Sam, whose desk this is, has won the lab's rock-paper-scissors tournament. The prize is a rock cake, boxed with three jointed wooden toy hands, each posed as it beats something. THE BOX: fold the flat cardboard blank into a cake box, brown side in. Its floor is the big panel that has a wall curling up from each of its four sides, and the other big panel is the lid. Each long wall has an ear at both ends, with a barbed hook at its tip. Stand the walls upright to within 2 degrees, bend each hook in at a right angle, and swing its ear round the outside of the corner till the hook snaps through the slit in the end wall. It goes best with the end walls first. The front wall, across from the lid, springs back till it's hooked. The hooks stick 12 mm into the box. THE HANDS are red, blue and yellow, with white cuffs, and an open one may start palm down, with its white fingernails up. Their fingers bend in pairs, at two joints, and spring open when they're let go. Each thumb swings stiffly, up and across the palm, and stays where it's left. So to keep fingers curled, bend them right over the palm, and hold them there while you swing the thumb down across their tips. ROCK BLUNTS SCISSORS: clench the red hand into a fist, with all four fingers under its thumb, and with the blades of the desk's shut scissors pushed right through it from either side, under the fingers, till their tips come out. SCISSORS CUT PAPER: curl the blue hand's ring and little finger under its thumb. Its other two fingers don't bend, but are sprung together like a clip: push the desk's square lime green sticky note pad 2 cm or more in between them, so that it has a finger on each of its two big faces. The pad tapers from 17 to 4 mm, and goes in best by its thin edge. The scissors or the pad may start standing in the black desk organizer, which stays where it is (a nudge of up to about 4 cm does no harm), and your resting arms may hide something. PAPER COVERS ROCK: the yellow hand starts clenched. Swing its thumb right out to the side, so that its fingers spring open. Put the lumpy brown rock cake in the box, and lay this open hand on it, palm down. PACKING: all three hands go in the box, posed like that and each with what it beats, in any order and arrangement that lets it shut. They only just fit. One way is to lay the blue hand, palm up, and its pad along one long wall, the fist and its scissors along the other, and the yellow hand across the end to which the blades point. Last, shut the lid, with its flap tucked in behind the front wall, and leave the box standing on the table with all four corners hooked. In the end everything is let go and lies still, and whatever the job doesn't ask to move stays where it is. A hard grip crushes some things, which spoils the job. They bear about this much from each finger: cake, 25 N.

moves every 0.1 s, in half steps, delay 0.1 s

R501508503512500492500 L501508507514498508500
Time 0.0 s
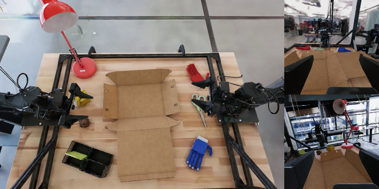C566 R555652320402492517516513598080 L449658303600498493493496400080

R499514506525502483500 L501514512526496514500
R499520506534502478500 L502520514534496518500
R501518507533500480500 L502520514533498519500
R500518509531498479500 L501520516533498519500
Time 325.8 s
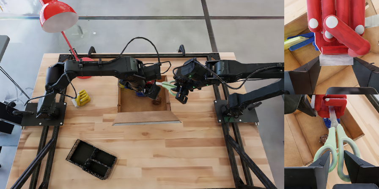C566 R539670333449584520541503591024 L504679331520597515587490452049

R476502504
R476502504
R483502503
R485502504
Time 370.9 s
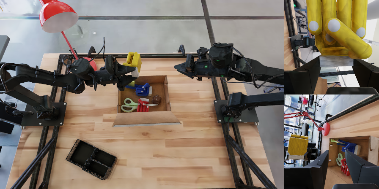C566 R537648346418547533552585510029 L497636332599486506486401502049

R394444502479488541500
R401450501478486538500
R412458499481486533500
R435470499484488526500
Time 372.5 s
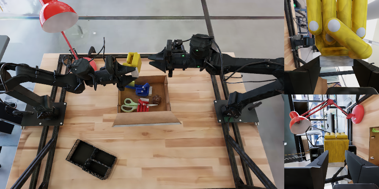C566 R509635346403519515518598495035 L497636331599486506486401502049

R486506498499502502537
R485504500501500503517
R484504501502500501506
R484504501
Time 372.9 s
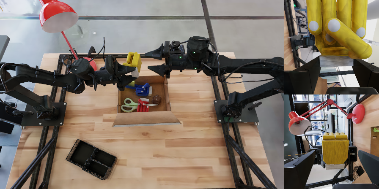C566 R507636346403518515517598494077 L497636331599486506486401502049

R483500503
R483500503
R483502503
R486500502
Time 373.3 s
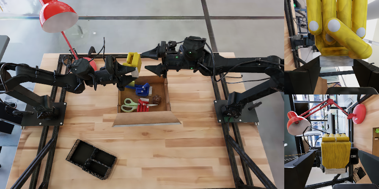C566 R504637346403518516517598494077 L497636331599486506486401502049

R488502501
R488502501
R488502501
R488500501
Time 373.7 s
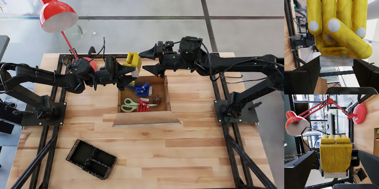C566 R501638347403518516517598494077 L497636331599486506486401502049

R490500502
R490500502
R491500500
R491502500
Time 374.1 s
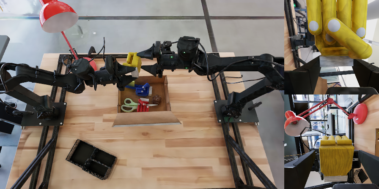C566 R499638347403518516517598495077 L497636331599486506486401502049

R494500499
R495500502
R493500501
R490502502
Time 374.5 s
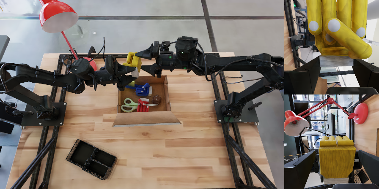C566 R497638347403518516517598495077 L497636331599486506486401502049

R490500502
R490500502
R493500501
R497500501500500500460
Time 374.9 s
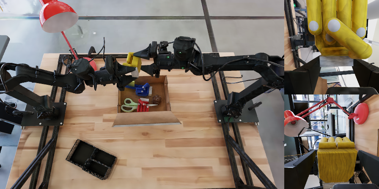C566 R496639348403518516517598495077 L497636331599486506486401502049

R498500499500500500460
R498502499500500500460
R501500498500500500460
R500500500500500500460
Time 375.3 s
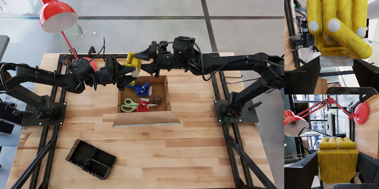C566 R495638348403518516517598495061 L497636332599486506486401502049

R500502500500500500460
hold
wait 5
L494500499500500500514
L488504497500500500514
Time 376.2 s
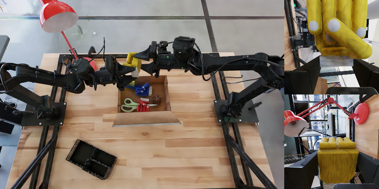C566 R495639347403518516517598495061 L497636331599486506486401502049

L464508497500498500512
L445512499
L457512502495482502488
L480508506492468503488
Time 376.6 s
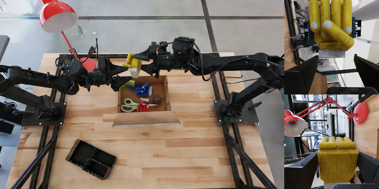C566 R495639347403518516518598494061 L491637331599485507485401501061

L489506510490462502480
L488508512492462503486
L490510508491462505479
L489508510491462505486
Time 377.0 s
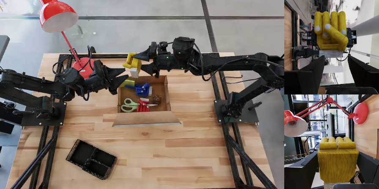C566 R495639347403518516518598494061 L487637332595486529484401503039

L488508512490462502480
L487506509490462502486
L488506508492462503479
L487506509492462503486
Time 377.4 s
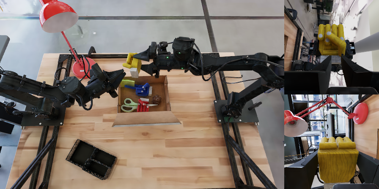C566 R495639347403518516518598494061 L485637333582490557485401504010

L493506506494478504495
L497506503497492503500
L515504511
L526500521
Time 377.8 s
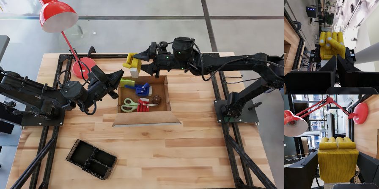C566 R495639347403518516518598494061 L484637335574493567486401505000

L529498524
L524498524
L506488520
L488478517
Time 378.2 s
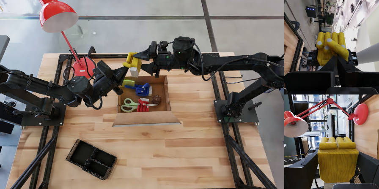C566 R495639348403518516517598494061 L488637339574493567486401505000

L485472509
L489468504
L500466500
L507466499
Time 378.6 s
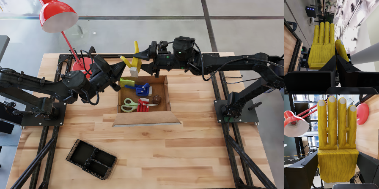C566 R495639348403518516517598495061 L487630340574493567486401505000

L518470499
L523476497
L526486496
L524496496
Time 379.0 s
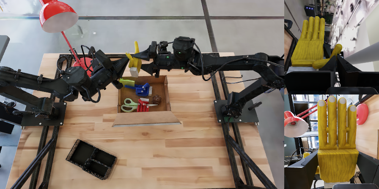C566 R495639348403518516517598494061 L490624340574493567485401505000

L519498498
L514500498
R497498497 L505504498
R497502497 L501506498
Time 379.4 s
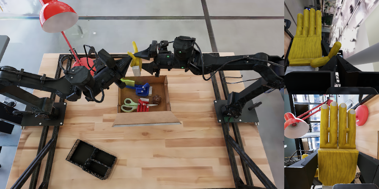C566 R496639349403518517517598494061 L492623340573493568485401505000

R498500495 L478510494
R498502495 L458512492
L468510494
R502498505 L477506487
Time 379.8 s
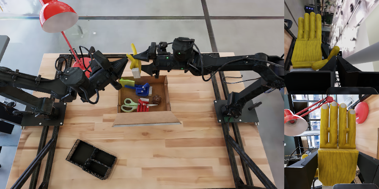C566 R495639347403518515518598495061 L488623339574493567485401506000

R501496503 L477508483
L474510479
L479508484
L483506490
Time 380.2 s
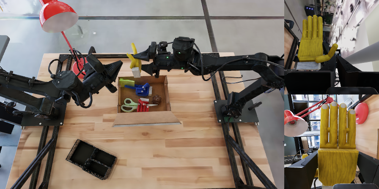C566 R495639347403518516518598495061 L483624335574493567485401506000

L486506492
L490506493
L492506494
L492506494
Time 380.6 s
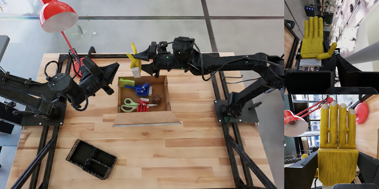C566 R495639347403518516518598495061 L480624333574492567485401506000

L492508494
L492506494
L495506496
L498506499
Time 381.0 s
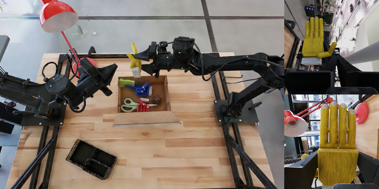C566 R495639347403518516518598495061 L479624332574492567485401506000

L500506500
L500504500
hold
L500504500
L499504502
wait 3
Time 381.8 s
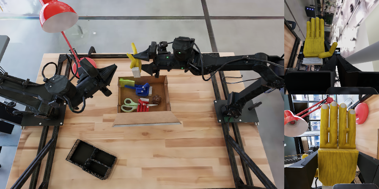C566 R495639347403518516518598495061 L478624332574493567486401505000

hold
R500502500
R497508501498500495490
R494516499496500489490
R489524499496500485490
R487534499494502480490
R487540499494502475490
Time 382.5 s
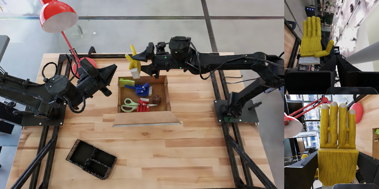C566 R494642347405526515525596492061 L478625332574493567486401505000

R490546498494502471490
R493550497494502469490
R496554494493500466490
R500554491492500464490
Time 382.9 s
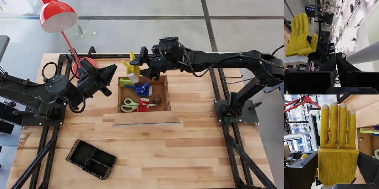C566 R493652347412546515544589488061 L478625332574493567486401505000

R507554490494500460490
R513556486495500458490
R520554485496500456490
R525550485494500455490
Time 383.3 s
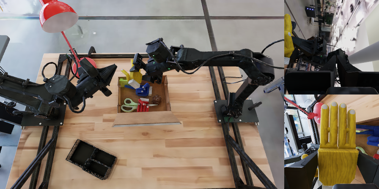C566 R495662344429569513567573485061 L478625332574493567486401505000

R532546484497500454490
R537542482497498454490
R541536482497498454490
R548530482498498455490
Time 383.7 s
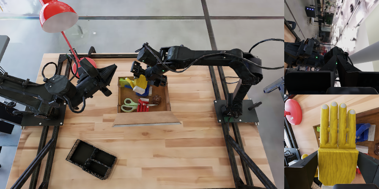C566 R502671341453588510586548484061 L478625332574493567486401505000

R550524483499498458490
R549520485499496460490
R547512484498496462490
R546508486499496464490
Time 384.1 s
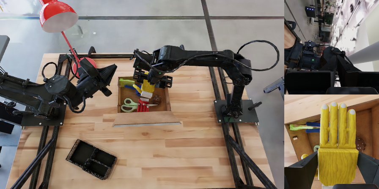C566 R511674338480598509597521485061 L478625332574493567486401505000

R543504487499496469490
R539502491500496471490
R532498493500496476490
R527498493500496480490
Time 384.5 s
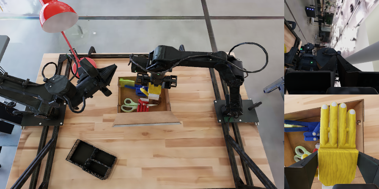C566 R519674336501600508599500488061 L478625332574493567486401505000

R520498494500498487490
R512500497500498491490
R504502500
hold
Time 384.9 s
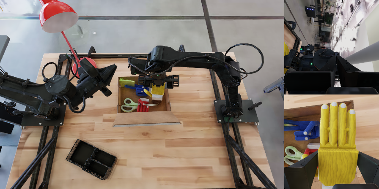C566 R523673335508599508599492490061 L478625332574493567486401505000

hold
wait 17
R499508497 L501502487509508509514
R496520494500498500490 L503504475519516517506
R495516496 L502504477515514516500
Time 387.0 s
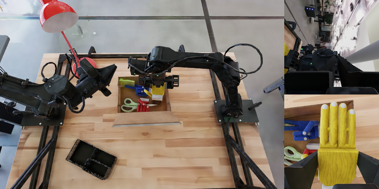C566 R523674335509599508599492490061 L478624332574493567487401504002

R497518497 L500502480513512515500
R496522498 L501502478513512515500
R499526497 L501502478516514514500
R496526498 L502500481514512513505
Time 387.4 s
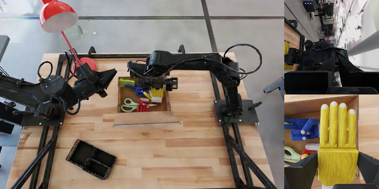C566 R522679334509599508599492491061 L478625326582496557500400493004

R498530499 L501504483512512512505
R500530500 L501502483512510512500
R500530500 L501502483510510511500
R500528500 L500502480513512515500
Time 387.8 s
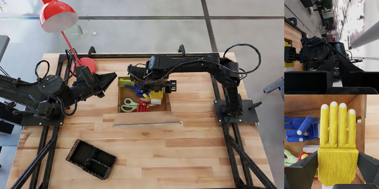C566 R522685334509599508599492491061 L479626323587498550507402484005

R500530500 L499502478515514516500
R500526500 L500500476515516516500
R500524500 L501502474517516516505
R500524500 L500502471519518520505
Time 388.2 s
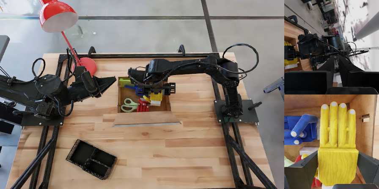C566 R522690334509599508599492491061 L479626318591504541516405474006

R500518500 L500500480515512516500
R500516500 L501502478515514516500
R500516500 L501504474518518519500
R502512501 L500502480514514513500
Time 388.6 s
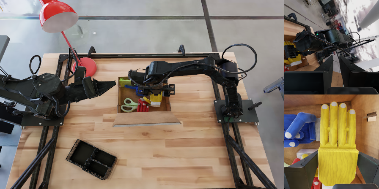C566 R522694334509599508599492491061 L479627314594511533524411461009

R499508502 L500502480514512513500
R499510502 L499502473518516519500
R500508500 L499500478513514515500
R500506500 L501504478515514516506
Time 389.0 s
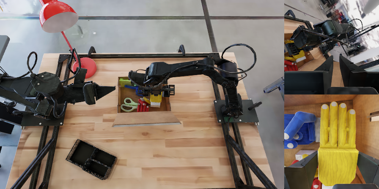C566 R522695334509599508599492491061 L479627310595517525528418451009

R500504500 L500504476519516517506
R500504500 L500502480514512513500
R500504500 L501502478513514515500
R500504500 L501502474518516519500
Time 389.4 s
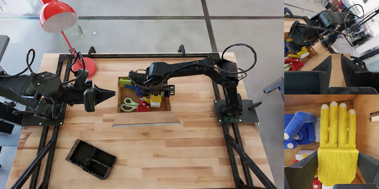C566 R522695334508599508599492491061 L478628305595526517531428439014

L500502480513512515500
R500504500500498500514 L500504480515514516505
R500504500500498500508 L498504475518516519505
R500504500500500500506 L498502479514514513500
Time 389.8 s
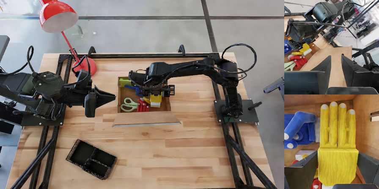C566 R522696334508599508599492491065 L478629300593536511533438428017

L498502479514514513500
L500502476518516519500
L500500480513514515500
R500494500 L500502480513514515500
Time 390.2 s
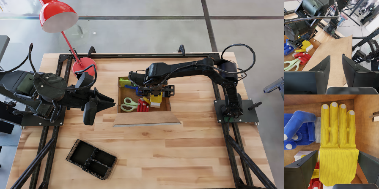C566 R522696334509599508599492491068 L478629297589544507531449420019

R500488500 L500504476518516519500
R500488500 L498504479516512514500
R500482500 L498504479514512513506
R500476500 L501504474518516519506
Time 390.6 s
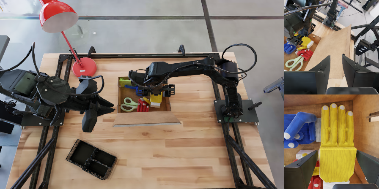C566 R522694334508599508599492491068 L478630292584554503527462412020

R500480500 L500502480513514515500
R500482500 L499502488509508509500
R500476500 L501502489507506508500
R498470499 L500500487509508509500
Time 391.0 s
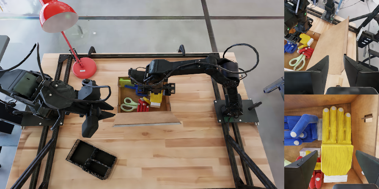C566 R522690334508599509599493491068 L478630288579561501523472407024

R500470500 L500500491507508508500
R500474500 L501502489507508508500
R499478502 L500502491506506507500
R500480500 L499502488506506507505
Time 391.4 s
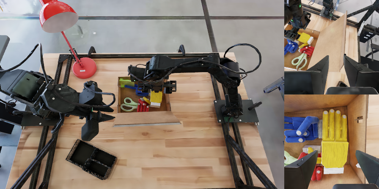C566 R522684334508599508599492491068 L477631286576565501520478404024

R500482500 L500502491506506507505
R500484500 L500500491506506507500
R500484500 L501500494506506507500
R500486500 L499502493506504505500
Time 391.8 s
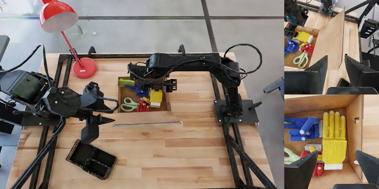C566 R522681334508599508599493491068 L477631285572569500517483403028

R499488502 L501502494505504504500
R500490500 L501502494505504504500
R500490500 L500500496503504503500
R500490500 L498500495503504503500
